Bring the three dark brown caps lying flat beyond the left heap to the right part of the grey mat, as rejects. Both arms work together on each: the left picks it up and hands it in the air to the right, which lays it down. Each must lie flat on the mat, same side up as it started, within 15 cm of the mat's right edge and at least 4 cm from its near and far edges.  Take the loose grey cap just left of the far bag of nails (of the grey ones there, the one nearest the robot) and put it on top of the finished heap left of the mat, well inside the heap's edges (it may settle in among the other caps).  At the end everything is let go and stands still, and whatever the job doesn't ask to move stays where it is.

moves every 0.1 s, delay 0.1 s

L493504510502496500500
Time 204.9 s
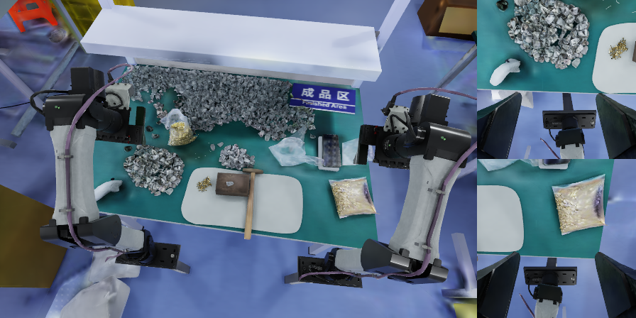C563 R595658330502588547599503489087 L421659348505589546599500489087

L486508519504491499500
L476514532507473496500
L467517541510456494500
L466521539508451493500
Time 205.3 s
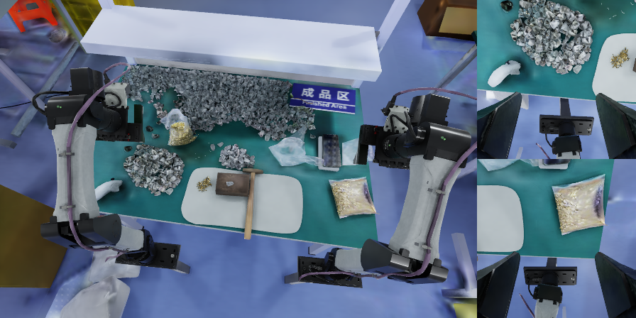C563 R595658330502588547599503489087 L418663352501588547600498502087

L467523534507451493500
L469524528505454493495
L471525524504455493495
L472526523504456493491
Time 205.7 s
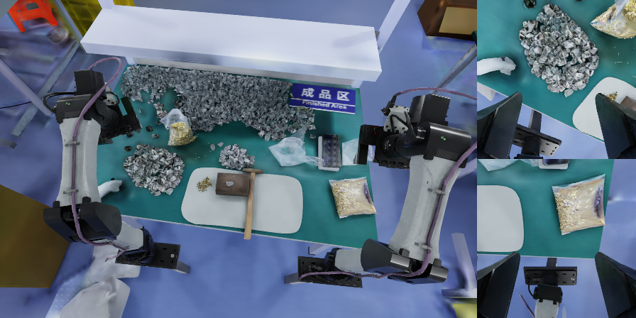C563 R595658330502588547599503489087 L409672361485588545589493545084

L473528521503457493494
L474530519503457494491
L474531518502457494495
L475531517502457494493
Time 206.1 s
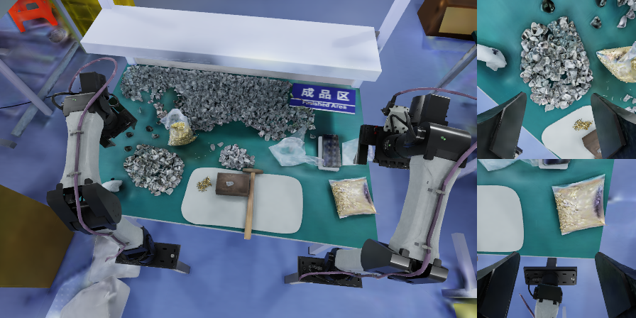C563 R595658330502588547599503489087 L403681366474590536564488576074

L475532516501457494500
L476532515501457495495
L477531515501457495500
L477528515501457496500
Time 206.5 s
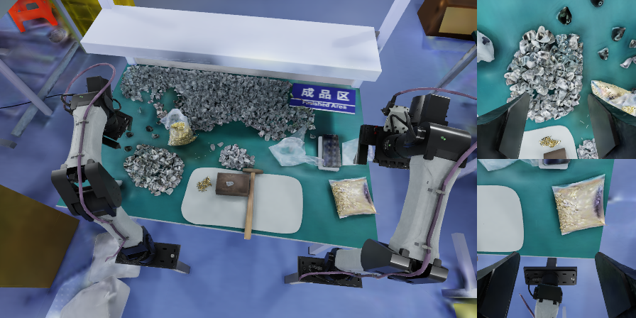C563 R595658330502588547599503489087 L397694370468593521529489595067

L477525514502456496500
L478526512501457496500
L480528510499457496500
L478531515500463496500
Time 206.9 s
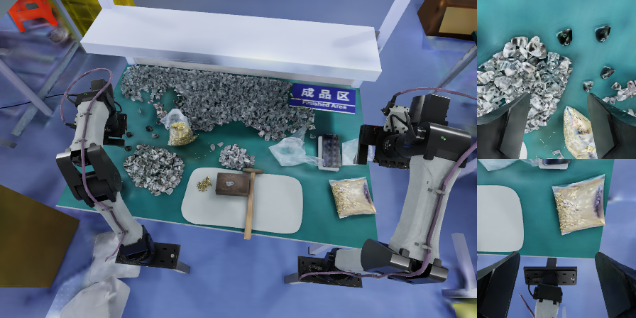C563 R595658330502588547599503489087 L391704377467594509489486598067

L477534520501469497500
L476540519501482499500
L476545521501494501500
L485538508497500500500
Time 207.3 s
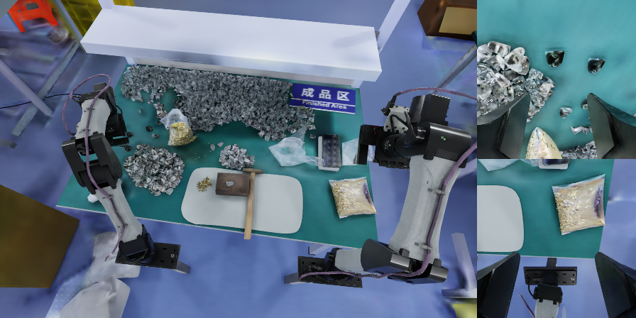C563 R595658330502588547599503489087 L385717383469595501463487592067

L493532495493501499500
L498519489493501499500
L499512489494501499500
L498509491495501499500
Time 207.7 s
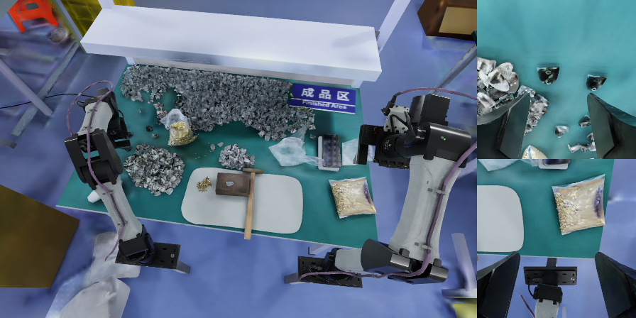C563 R595658330502588547599503489087 L383725385469595499463489592067

L498508492495501499500
L498508492495501499500
L498508492495500499500
L498506492496500500500
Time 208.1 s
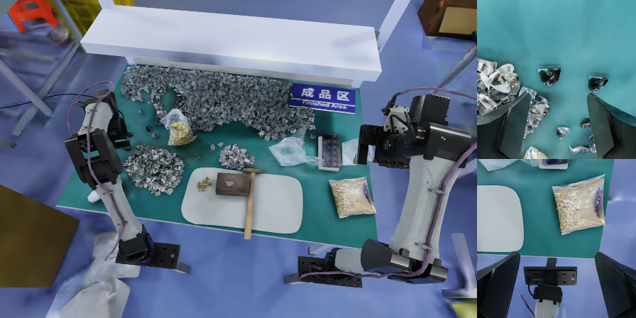C563 R595658330502588547599503489087 L383726385469595498464490593067

L499503493497500500500
L500500495
L501500495
L501500495
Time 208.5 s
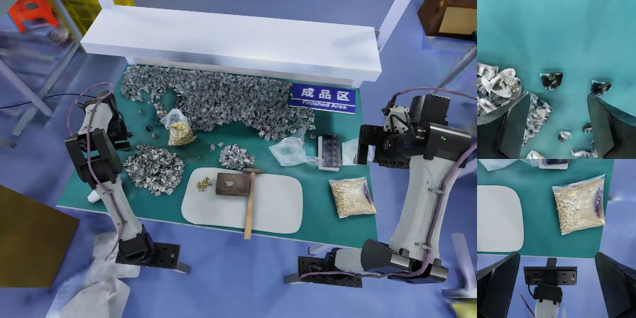C563 R595658330502588547599503489087 L383727384470595497464491593067

L501500496
L501500497
L501500497
hold
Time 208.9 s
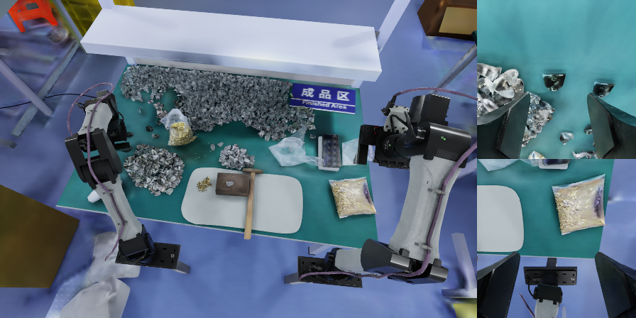C563 R595658330502588547599503489087 L383727383469595496464493593067

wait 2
L500498501
L500498501
L500498501
L500498501
L500498501
L500498501
L493500501499500500490
L486502502498500499490
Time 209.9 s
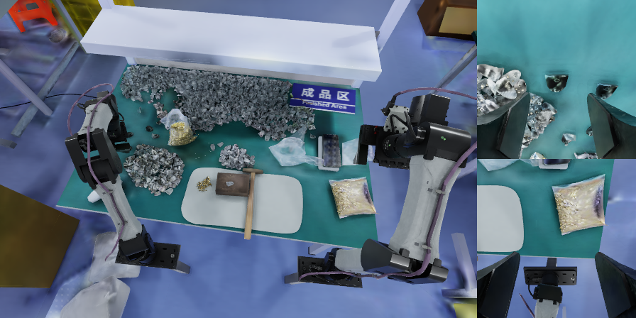C563 R595658330502588547599503489087 L383727383470595495464494593065

L487507501497500499490
L490515501496500499500
L498521498495501498495
L501522498495501498500
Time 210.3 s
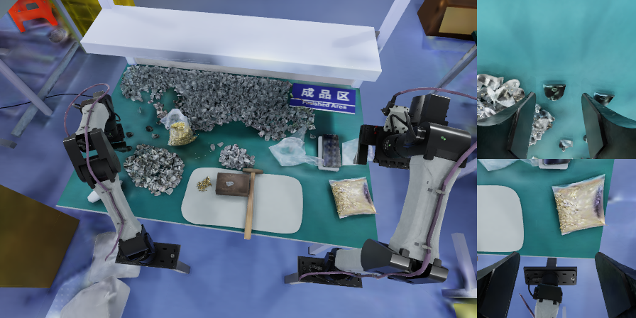C563 R595658330502588547599503489087 L380729382470595492463496593053

L501520499495501498500
L501519499496501498500
L501515500497501498500
L500509502
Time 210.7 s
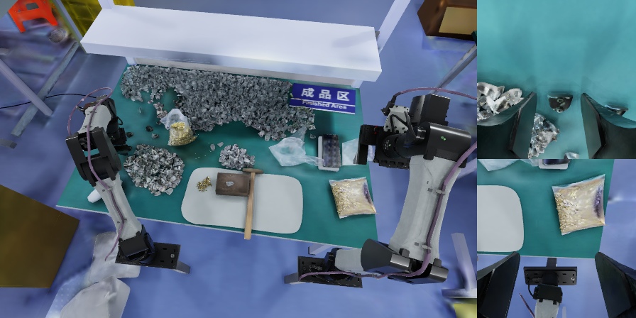C563 R595658330502588547599503489087 L380734381472595488463501593051

L500506503
L500506502
L500506502
L500506502
L500506502
L500506502
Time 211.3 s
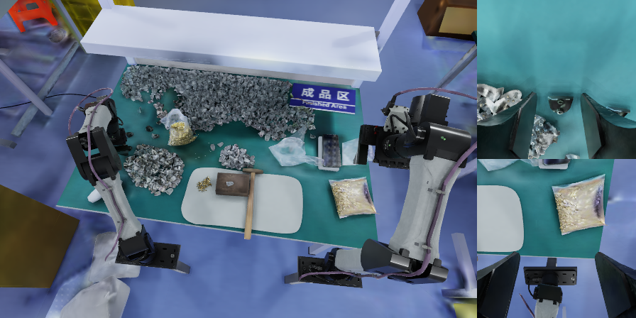C563 R595658330502588547599503489087 L380734381472595488464501593051

L501506501
L501506500
L501506500
L501506500
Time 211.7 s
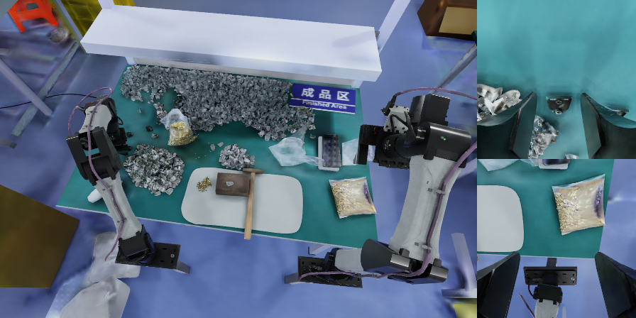C563 R595658330502588547599503489087 L380734381472595488464502593051

L501506500
L501505500
L501505500
L501505500
L501506500
R498500503501502500500 L501505500499500500492
R495501506501503500500 L501505500499500500492
R488501514503508502500 L501505499499500499486
R483501522506512503500 L502505498499500499491
R473502531509516508500 L502505498499500499486
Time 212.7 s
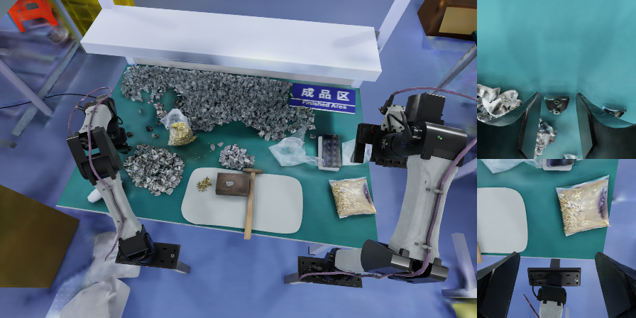C563 R592658331502588547599505488087 L380734382472595488464501593038

R466502537511518513500 L502505498499499499491
R457501542513520519500 L500487501503499501487
R453499546515521524500 L499469505507499503491
R451499546515521525500 L498445508513499505491
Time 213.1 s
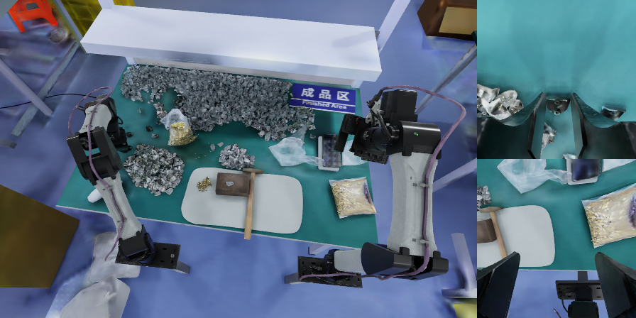C563 R580661341497585553595518476087 L380734382472595488464501593029

R451497546516520526500 L496420511519499508491
R451493544517520526489 L496421511519500507490
R451491543517519526489 L496430511517500507490
R452488542517519527485 L498450508512499505490
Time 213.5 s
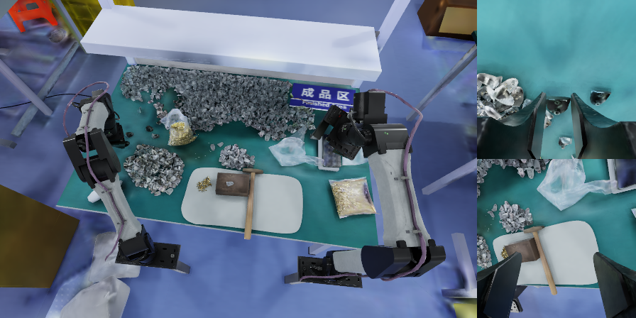C563 R565666352489579561584540463080 L379725383469595495464493593029

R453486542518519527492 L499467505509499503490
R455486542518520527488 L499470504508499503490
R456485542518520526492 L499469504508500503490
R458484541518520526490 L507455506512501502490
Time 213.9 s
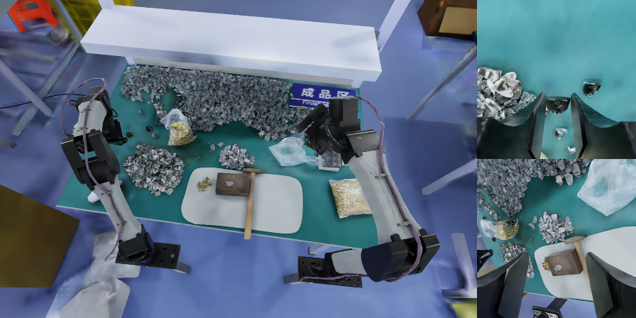C563 R549670361482570569566561456064 L379721384468595498464490593029

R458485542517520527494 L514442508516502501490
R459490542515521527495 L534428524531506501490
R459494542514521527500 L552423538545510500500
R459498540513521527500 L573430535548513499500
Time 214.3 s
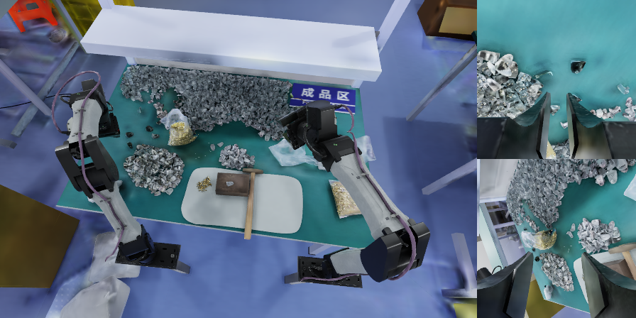C563 R535670370479557579543578455055 L383707385468594514467475591018

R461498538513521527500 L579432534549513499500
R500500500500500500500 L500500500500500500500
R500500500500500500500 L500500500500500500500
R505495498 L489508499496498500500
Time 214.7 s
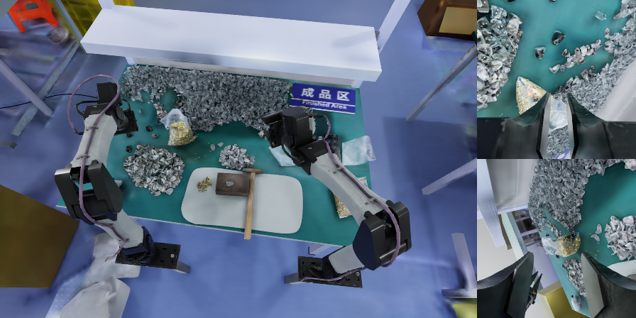C563 R525676375479552583528584454055 L401696388473587542475452584018

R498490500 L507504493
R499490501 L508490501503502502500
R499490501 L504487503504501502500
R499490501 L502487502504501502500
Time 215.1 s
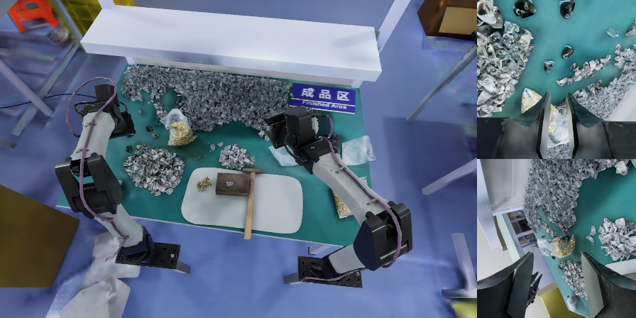C563 R526677375480553582529583453055 L399701386473590535473458587018

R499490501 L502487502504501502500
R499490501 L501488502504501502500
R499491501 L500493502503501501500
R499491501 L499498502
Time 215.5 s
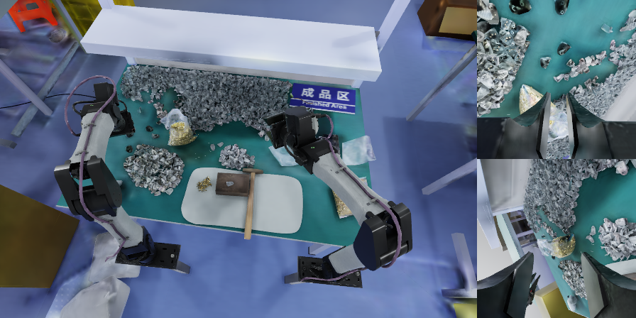C563 R526677375480553582529583453055 L400698386473588538474455585018

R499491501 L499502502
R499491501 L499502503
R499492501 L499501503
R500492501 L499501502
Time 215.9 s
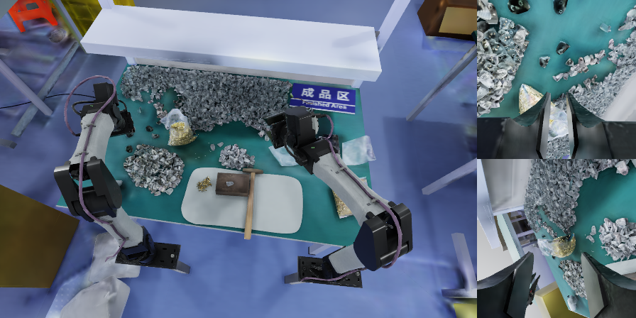C563 R526676375480553582528584453055 L400697386472588539475454585018

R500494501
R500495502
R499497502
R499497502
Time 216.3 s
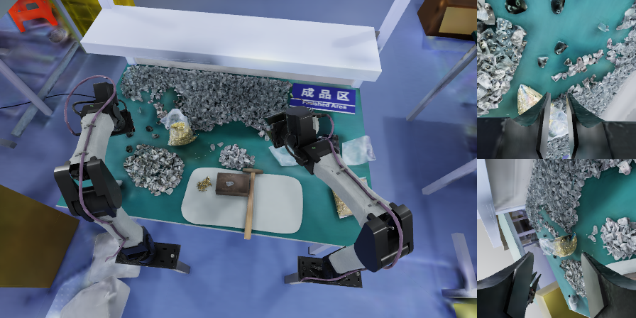C563 R526675375480552583528584454055 L400697386472587540475453585018

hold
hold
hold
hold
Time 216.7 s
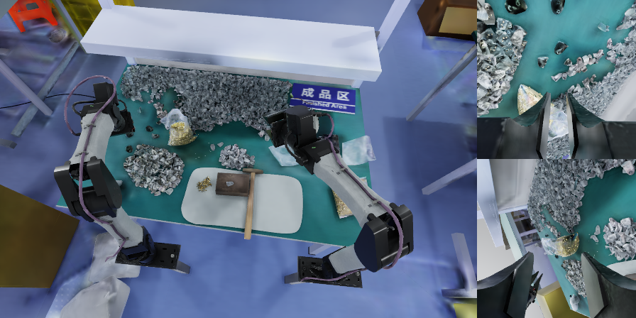C563 R526674375479551583528585455055 L400697386472587540475454585018

hold
R501502500 L494505500498506502508
L488508501497513504508
L485514499492529510520
R501502500 L484521497487543514515
L485525498485545515523
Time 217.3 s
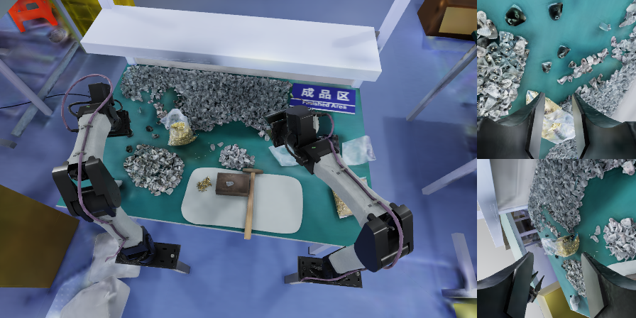C563 R526674375479551583528585455055 L397699385472587540491456589036

L486523501486543514515
L485516505489539513519
L483512507491536512510
L483514507491535512508
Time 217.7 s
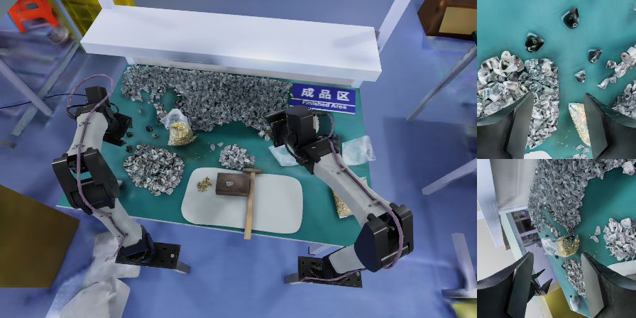C563 R526674375479551583528585455055 L392707383476590536533473590061

R500502500 L483516506490534511500
L484518507490534511500
L484518508490534511500
L485518510491533511500
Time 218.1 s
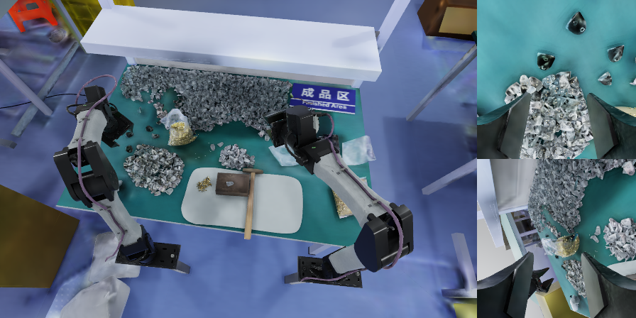C563 R526674375479551583528585455055 L387714384478592533566489574066

L486517512492531511500
L487520516495524508500
L489523520498518506500
L494524515499507501500
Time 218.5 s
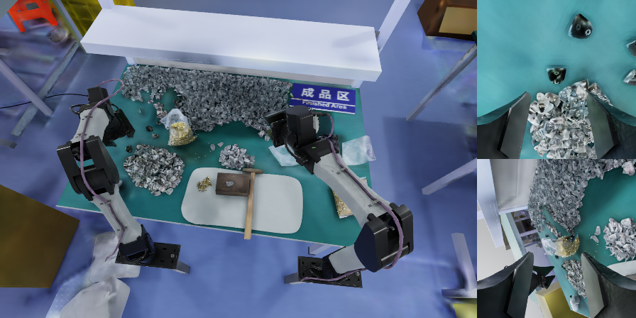C563 R526674375479551583528585455055 L384719385478592531582500557066

L499523510499498497500
L501514507500496497500
L501508506501497497500
L501504507501497498500
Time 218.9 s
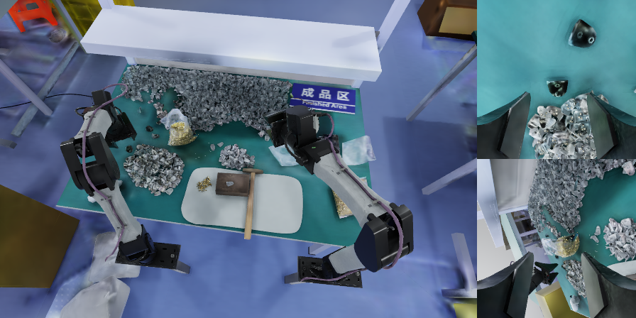C563 R526674375479551583528585455055 L384725386479593530584502554066

L501504506501498498500
L501504505501498498500
L501504505501498497500
L501504505
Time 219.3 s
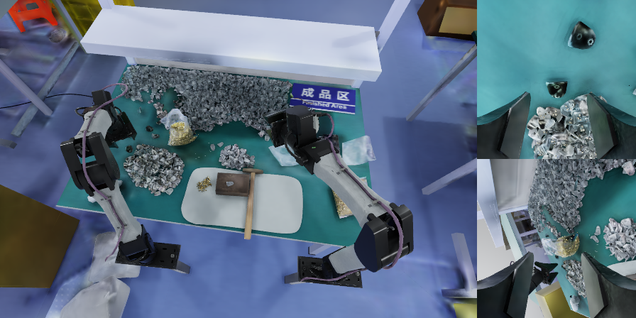C563 R526674375479551583528585455055 L384725387479593530583501555066

L501503504
L500500503
L500498502
L499498501
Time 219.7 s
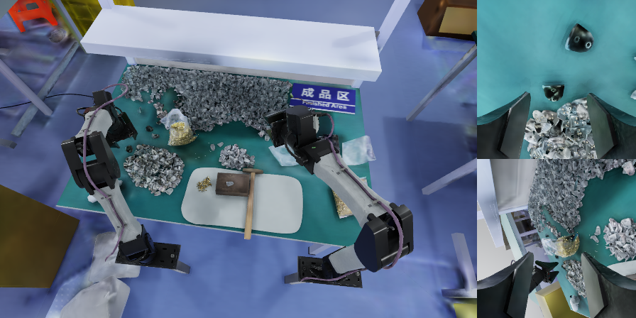C563 R526674375479551583528585455055 L384727388480593530583500556066

hold
hold
hold
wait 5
L498510497497500500487
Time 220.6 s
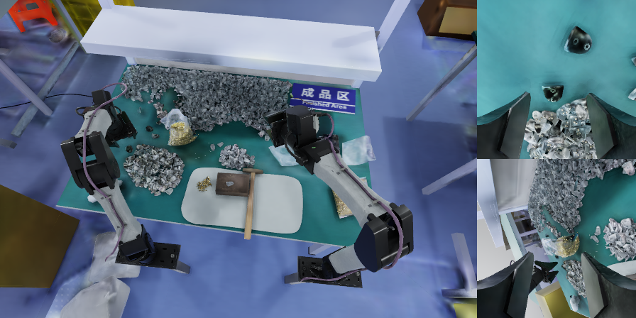C563 R526674375479551583528585455055 L384726388480593531583499556066

L497520495495500499487
L497525494494500498489
L498524494494500498500
L500517496495501499500
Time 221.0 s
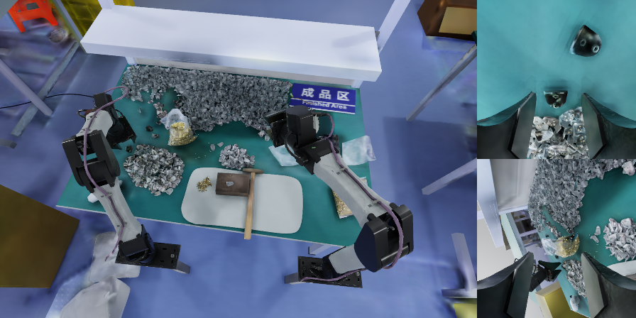C563 R526674375479551583528585455055 L383732387482595526582500557052

L501512497497501499500
L502509498497501500500
L502509497497501500500
L502508497497501500500
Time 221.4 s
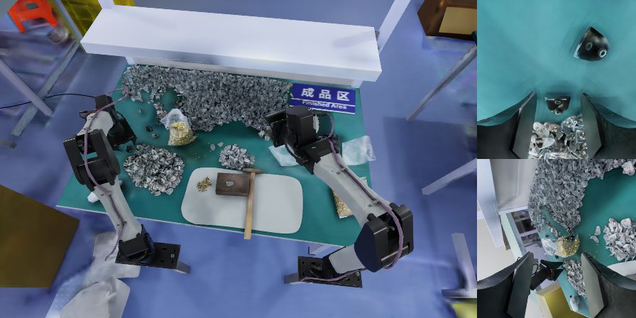C563 R526674375479551583528585455055 L383734387482595525582500557051

L502508496497501500500
L502508496497501500500
L502508496497501500500
L502508496497501500500
L502508496497501499500
L502508496
L502508496
L503508496
L502508496
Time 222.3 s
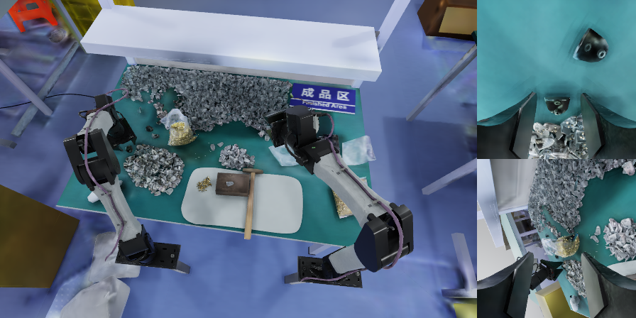C563 R526674375479551583528585455055 L383734387482595525582501557051

L502508496
R499501500 L502507495498500499491
R498501501 L502507495498501499491
R496501503501501500500 L502507494498500500486
R495501504501502501500 L501508493497500501491
R493501506501502502500 L501507492497500501486
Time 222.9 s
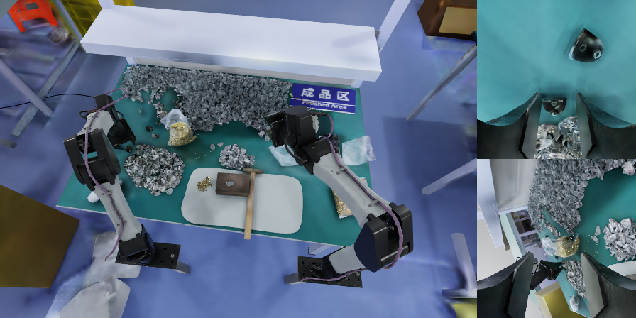C563 R526674375480551584528585455055 L384734388484595526583499556037

R492500507502503503500 L501507491497500500491
R490499508502503503500 L499489495501500502488
R488498509503503504500 L498472499505500504490
R487498510503503505500 L497446502511500506491
